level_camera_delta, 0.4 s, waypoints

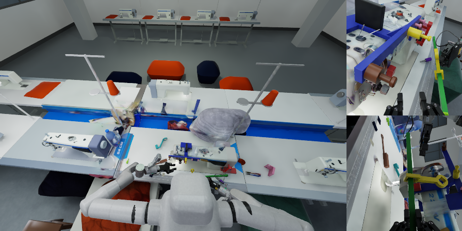R 212 1071 266, -83 11 54, 4 -97 25, 10. L -1 1029 335, 95 26 19, 26 -28 -92, 26. Camera 1210, 0 77 64, 100 1 0

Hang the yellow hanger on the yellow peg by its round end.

R500500500500500500490 L604496458473524500501
